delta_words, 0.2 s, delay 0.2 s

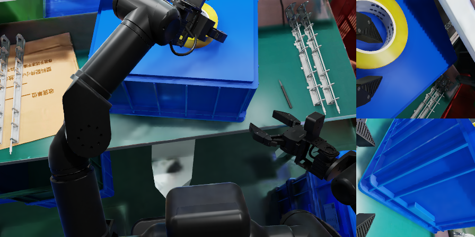R 246 990 376, -61 43 67, 79 33 51, 108. L 82 783 570, 34 82 47, 80 1 -59, 60. Camera 1091, -2 94 35, 100 2 0

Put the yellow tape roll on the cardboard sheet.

R left 15 near 4 tipaway 1 ccw 1 tipleft 2 L right 1 near 2 tipaway 0 open 1
